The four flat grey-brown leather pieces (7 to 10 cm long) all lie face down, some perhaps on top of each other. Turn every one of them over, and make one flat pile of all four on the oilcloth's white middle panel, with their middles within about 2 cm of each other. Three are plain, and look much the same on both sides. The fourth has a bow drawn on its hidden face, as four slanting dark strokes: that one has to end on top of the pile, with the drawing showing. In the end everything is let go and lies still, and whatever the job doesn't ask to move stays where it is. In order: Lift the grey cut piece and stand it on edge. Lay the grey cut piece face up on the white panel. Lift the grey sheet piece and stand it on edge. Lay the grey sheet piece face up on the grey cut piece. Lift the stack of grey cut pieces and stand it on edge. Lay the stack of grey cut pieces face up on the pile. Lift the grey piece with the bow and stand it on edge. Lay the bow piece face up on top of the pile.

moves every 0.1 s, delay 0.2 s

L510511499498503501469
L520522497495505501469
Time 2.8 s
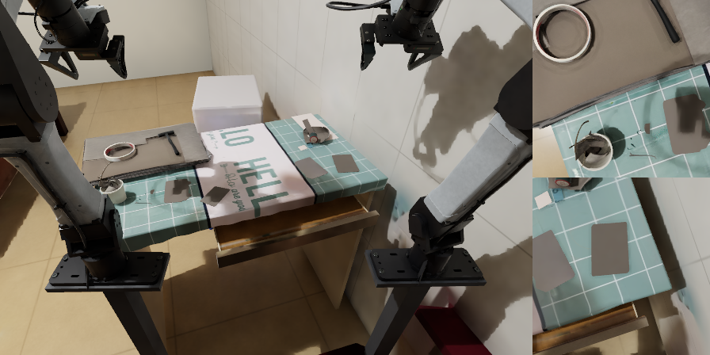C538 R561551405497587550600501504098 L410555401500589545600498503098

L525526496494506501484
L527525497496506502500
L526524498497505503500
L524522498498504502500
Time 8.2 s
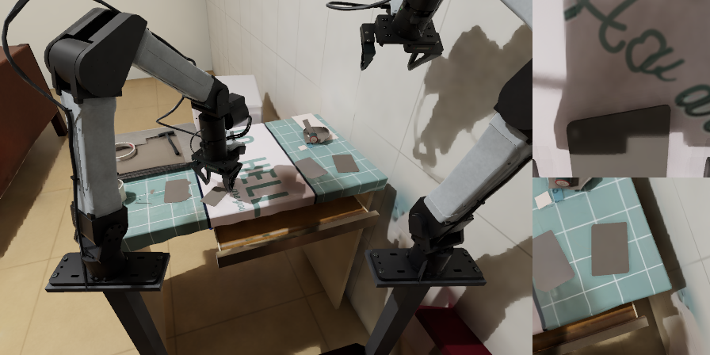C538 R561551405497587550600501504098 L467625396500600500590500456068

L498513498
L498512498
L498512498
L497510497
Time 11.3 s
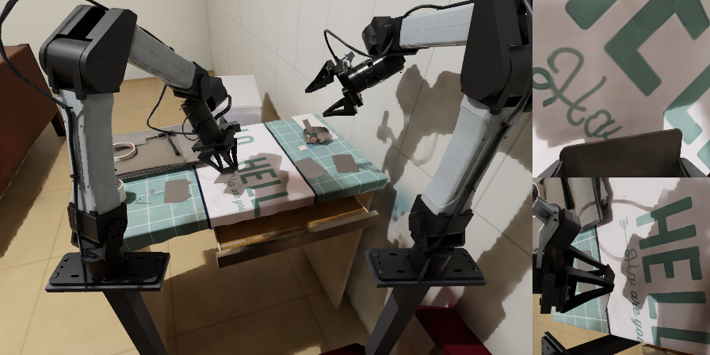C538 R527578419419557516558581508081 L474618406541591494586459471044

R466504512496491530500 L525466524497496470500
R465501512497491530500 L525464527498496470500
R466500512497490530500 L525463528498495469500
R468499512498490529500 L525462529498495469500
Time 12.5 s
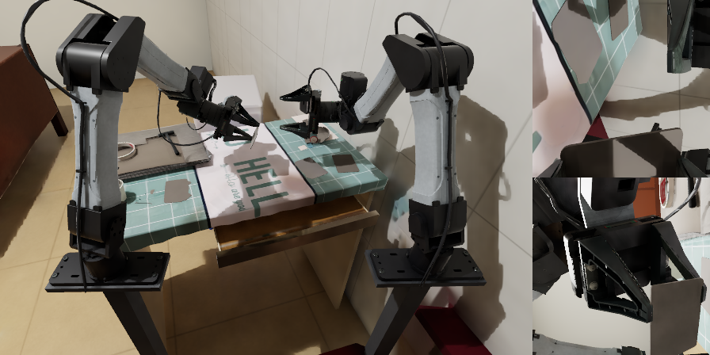C538 R508588429400502500502600496081 L490600425593536497536407498044

R482499495 L513458523504498475500
R482499496 L510461517506499480500
R483499500 L506464512507500485500
R486500505 L504469507508501488500
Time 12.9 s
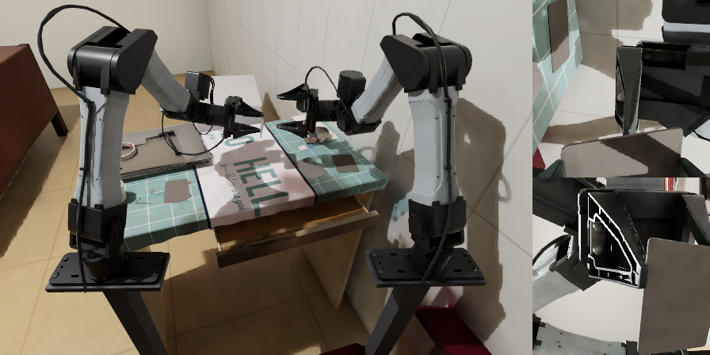C538 R504587426400500496501600498081 L495596433599513505512401508044

R487500508 L504474504508501491500
R489500508 L503481502507502493500
R490500507 L503484501506502495500
R490500507 L503487500506502496500
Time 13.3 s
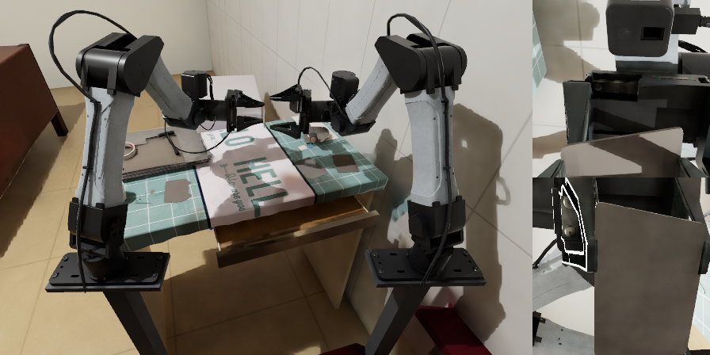C538 R501587426400500495501600498081 L495591435600505506504400507044

R489500507 L503487501506501496500
R491500507 L502488501507501497500
R492500507 L502489501507501497500
R493501507 L501490500507501498500
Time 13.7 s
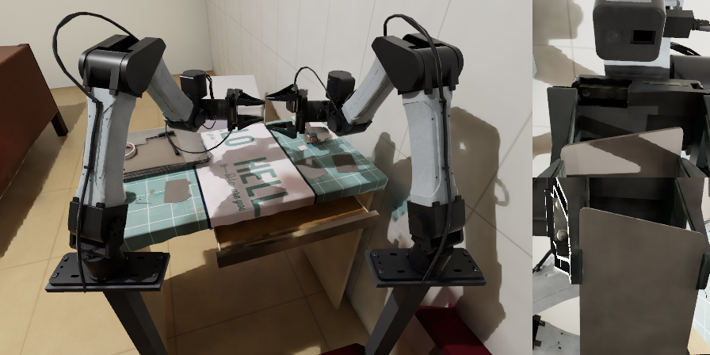C538 R498587426400500496500600498081 L496590435600502506502400508044

R494501506 L501490500507501498500
R495502506 L501491500507501498500
R496502506 L501492500506501499500
R497502506 L501494500505501499500
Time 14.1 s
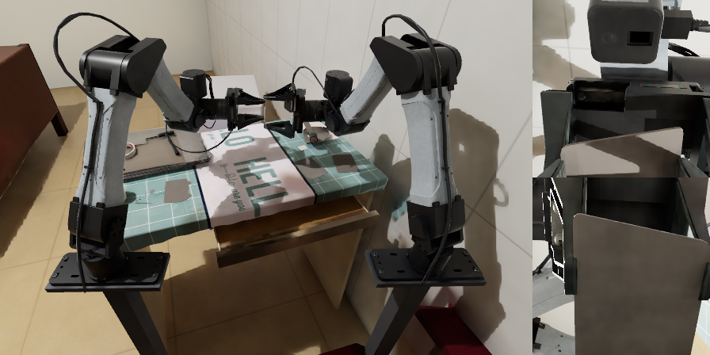C538 R497587426400500496500600499081 L496589435600501506501400506044

R497501506 L501496501503501499500
R497501506 L501496501
R497501505 L501497502
R499502503 L501498502
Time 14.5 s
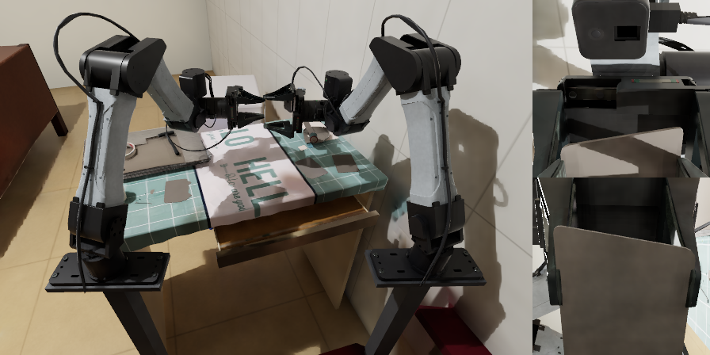C538 R496587426400500496500600499081 L496588435600500505500400503044

hold
hold
hold
hold
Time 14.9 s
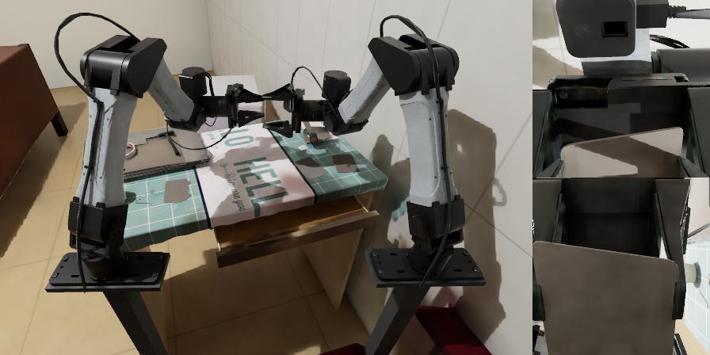C538 R496587427400500498500600498081 L496587435600499504499400501044

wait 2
R501498500501500500495
R503496500501500500495
R503496500500500500492
R502496500501500500492
R502495500501500500492
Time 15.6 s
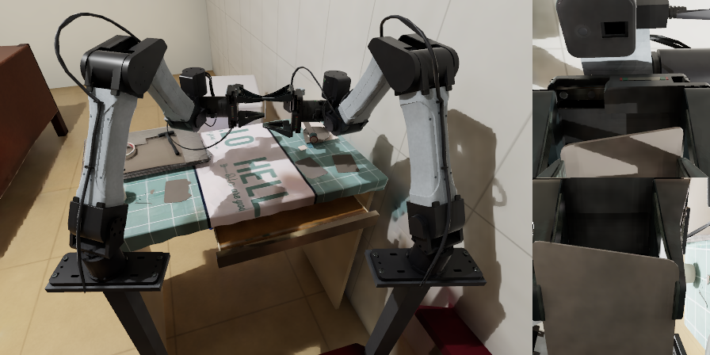C538 R496587427400501498501600498075 L496587436600499504499400501044

R502495500501500501492
R503494500501500501492
R503494500502500501492
R502494499502499501492
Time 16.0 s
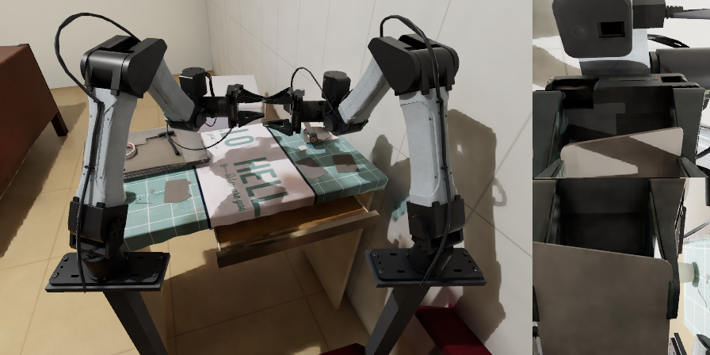C538 R496588427400501498501600497063 L496587436600499504499400501044

R501495499502499501492
R501495498501499501492
R500495499501500501492
R500496499501500500492
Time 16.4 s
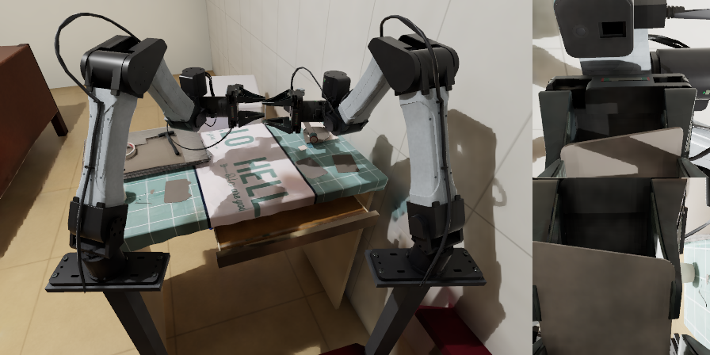C538 R496587427400501498501600498052 L496587436600499504499400501044

R500497499501500500492
R500497499501500500492
R500498499500500500495
R501497499501500500495
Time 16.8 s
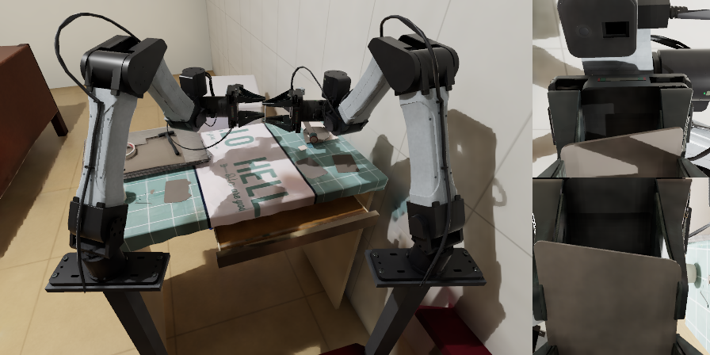C538 R496587427400500498500600498045 L496587436600499504499400501044

R501498499500500500506
R500498499
R500498499
hold
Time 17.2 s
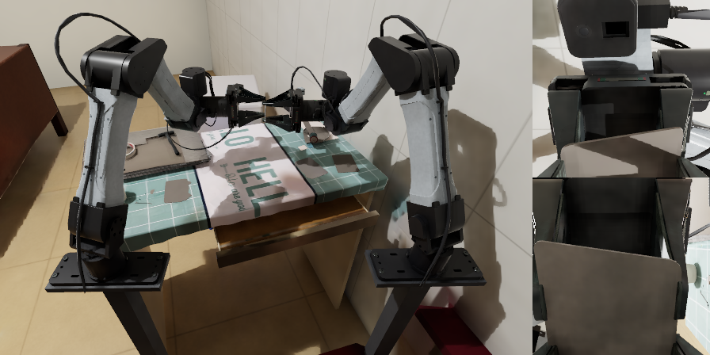C538 R496587427400500498500600498045 L496587436600499504499400501044

hold
hold
hold
L500501499500500501540
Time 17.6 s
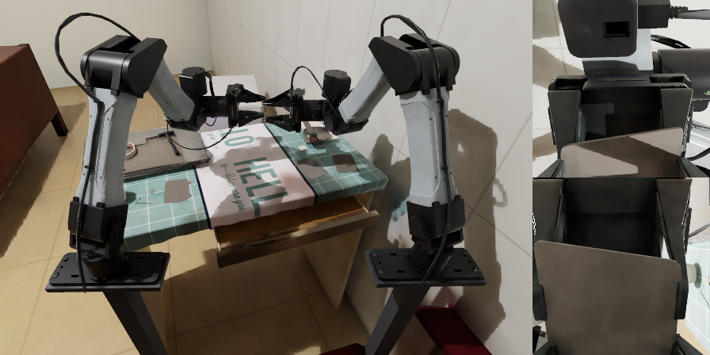C538 R496587427400501498501600498045 L496587436600499504499400502044

L500501499500500501540
L500500499500500500530
R500506500 L499499499500500500508
R500507501 L499498499
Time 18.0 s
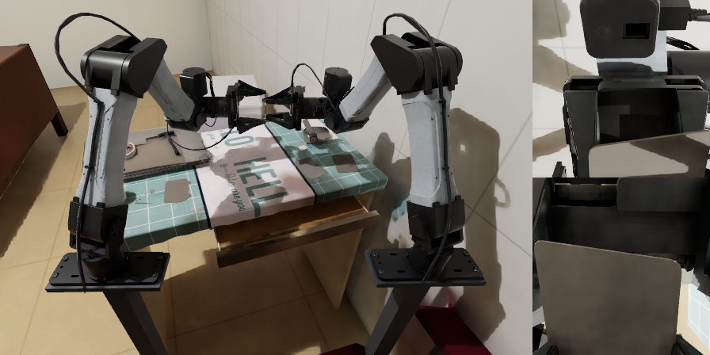C538 R496585427400500498500600500045 L496588435600500504500400502085

R500507501 L499498499
R500507500 L499498499
R500507500
R506508500 L488499498
R512508499 L476499497
R510514495499500490500 L470503491500499507500
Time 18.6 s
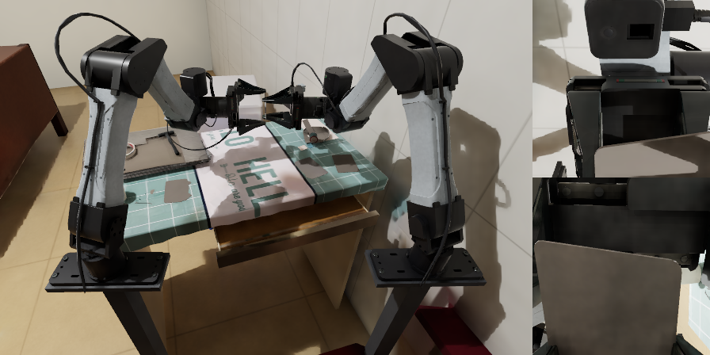C538 R496585427400500497500600500045 L496588435600500504500400502090

R505518492500500482500 L465501488501499515500
R499518486501500476500 L467501481501499521500
R496517484503500473500 L470508475499501525500
R493523481502500471500 L468521472496500529500
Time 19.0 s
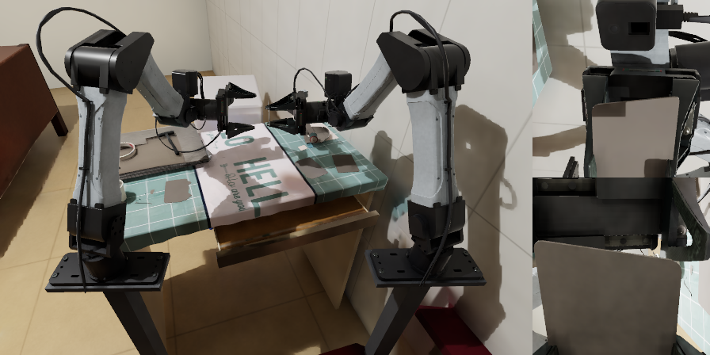C538 R499589426400509497509600497045 L488590434599508507508400504090

R493531478500499469500 L464529469493498532500
R496533477499500468500 L461528465492498533500
R498528478500500468500 L461522465493499533500
R499523479502500468500 L463518468494500531500
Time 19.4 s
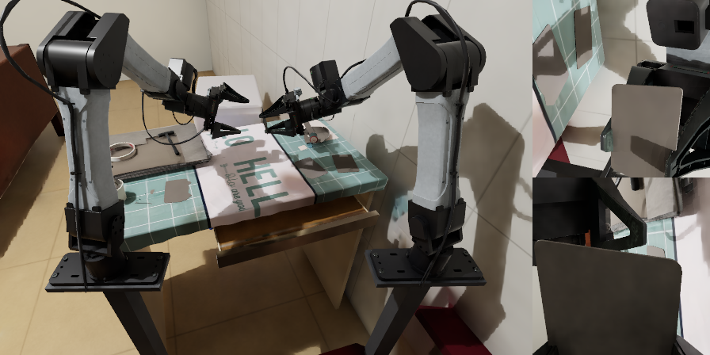C538 R495595421406534497534594500045 L480593429595532509531405505090

R499519481503500468500 L464517470495499531500
R500518482503500469500 L463516471495499530500
R502518482502501469500 L463514473495498530500
R503519482502501468500 L462516473495497530500
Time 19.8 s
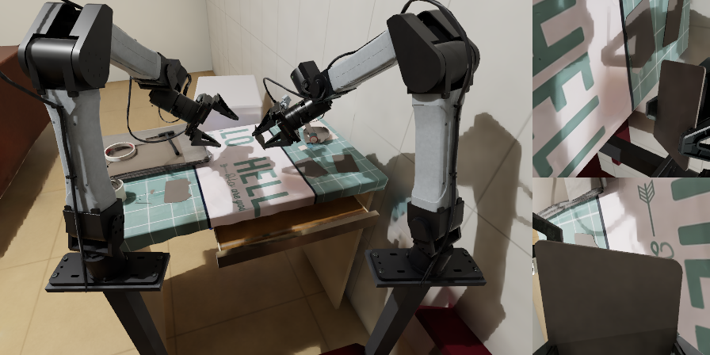C538 R492603415420559496560580500045 L471599420581559507558419510090

R503521482501501468500 L462518472494497530500
R504525483501501467500 L462518470494497530500
R506530483499502466500 L461518470493497530500
R508533482498503465500 L462518469493497530500
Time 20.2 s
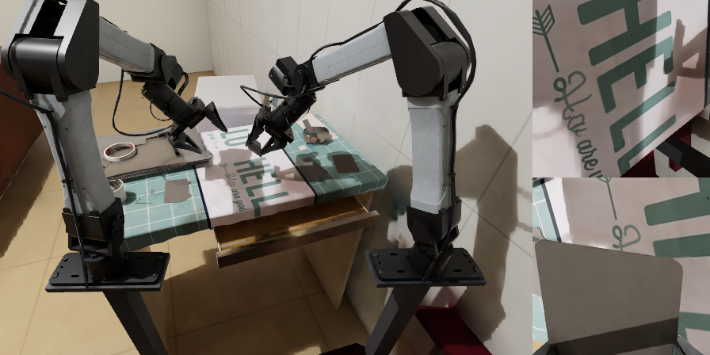C538 R489606410438578498578562504045 L461603415561579508578439513090

R509530481498503465500 L462517469493497530500
R510528481499503466500 L462517469493496530500
R511526481499503466500 L461515470494495530500
R514519486499503473500 L470510477495496523500
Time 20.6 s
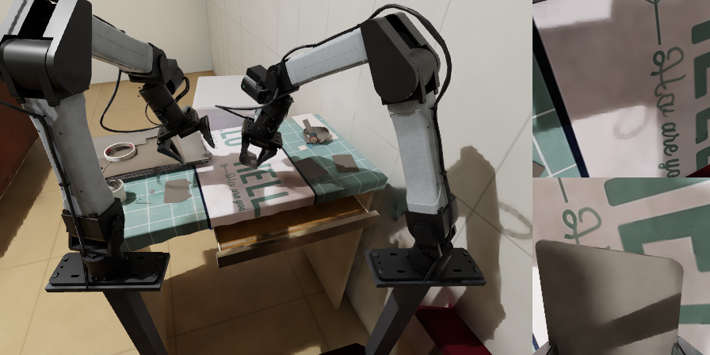C538 R486614405462592499592538505045 L451609408537593506592463516090

R516517487499503475500 L472508479495495521500
R518515489499503476500 L474507481496495519500
R514515490500502477500 L474507479495495519500
R513513489499501481500 L479504482496496515500
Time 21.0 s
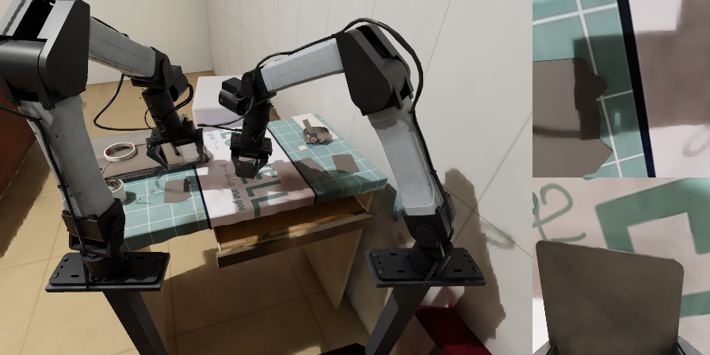C538 R485620401482598499598518505045 L444613403516599504597484518090

R515513490499501485500 L485500487497497510500
R516512493499502489500 L489498489497497507500
R514512496499502491500 L492497490497497505500
R513514496499501492500 L494497490497497504500
